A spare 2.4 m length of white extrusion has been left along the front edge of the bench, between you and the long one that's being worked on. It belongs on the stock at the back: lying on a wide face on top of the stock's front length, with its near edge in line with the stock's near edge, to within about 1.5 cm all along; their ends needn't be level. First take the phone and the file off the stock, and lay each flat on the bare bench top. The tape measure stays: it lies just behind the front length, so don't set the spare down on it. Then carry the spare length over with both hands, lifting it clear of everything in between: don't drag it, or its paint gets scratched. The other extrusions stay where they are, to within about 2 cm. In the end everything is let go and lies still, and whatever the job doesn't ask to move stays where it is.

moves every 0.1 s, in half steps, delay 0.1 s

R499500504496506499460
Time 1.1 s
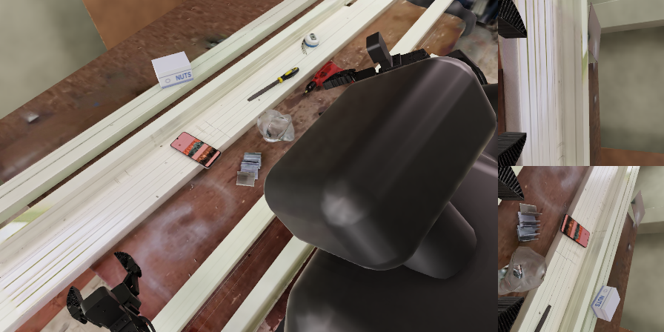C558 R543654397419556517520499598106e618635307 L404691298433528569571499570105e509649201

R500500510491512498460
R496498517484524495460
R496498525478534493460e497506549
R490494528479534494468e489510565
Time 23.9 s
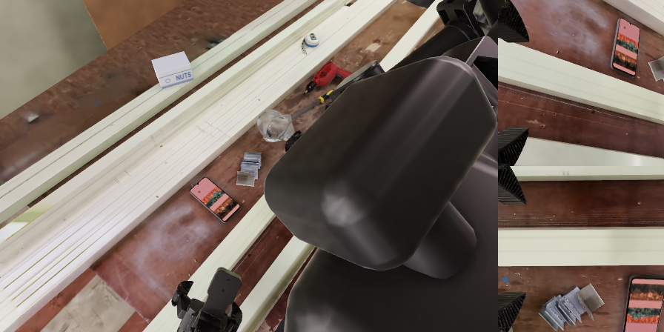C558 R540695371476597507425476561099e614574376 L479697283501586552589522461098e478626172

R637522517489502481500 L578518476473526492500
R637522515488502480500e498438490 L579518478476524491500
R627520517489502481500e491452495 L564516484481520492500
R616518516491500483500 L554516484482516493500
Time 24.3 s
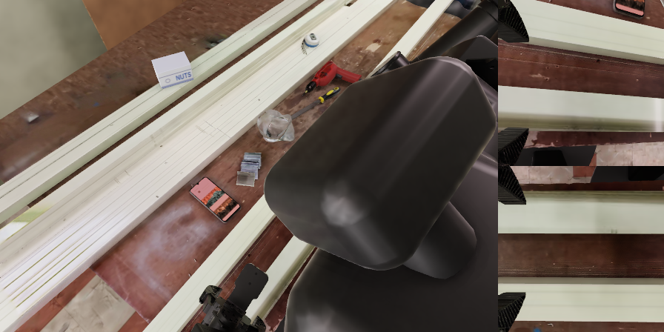C558 R566699373488599499422491562099e617562372 L494701277514593533582507444098e470632183

R585512512494500488500 L533512491488510496500e499520530
R562508509498500490500 L526508493493508497500e509516517
R530504504 L515506494496504499500
R514502501 L508502496
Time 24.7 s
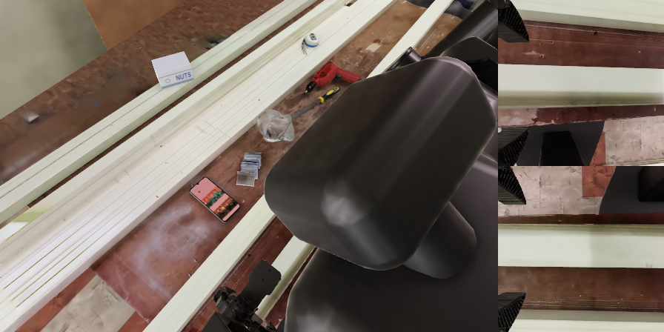C558 R581702375495600495422499562099e616558372 L501703275519595525578500438098e469635189

R504500501
hold
hold
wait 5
R500518500 L499516502
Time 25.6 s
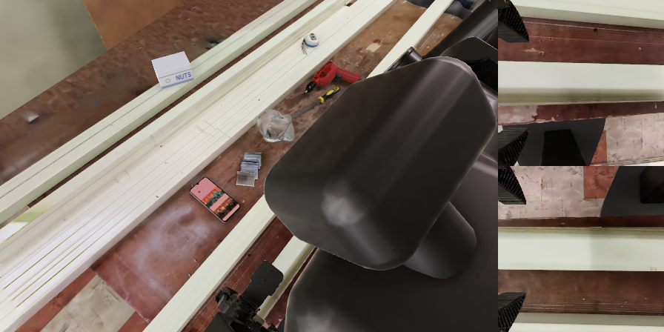C558 R582702376495600495422500562099e616558372 L501703275519595524578500438098e469635189

R501536498 L499532502
R500554497 L498550499
R500562497 L498558499498496499500
R500554497 L497552498e535508485
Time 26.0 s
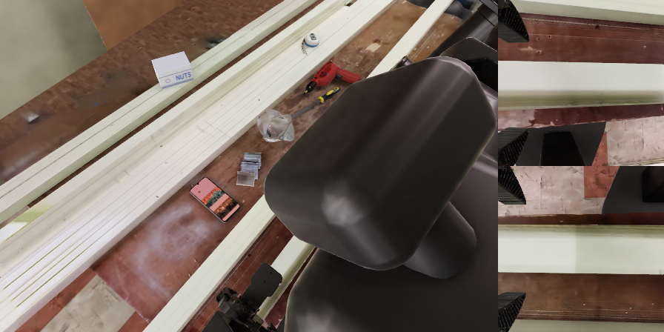C558 R582709376496600495422500562099e616564374 L501710275519595525578501437098e472636188

R500544497 L498540496e528506487
R500524500 L501524496
R498510499 L500508497
hold
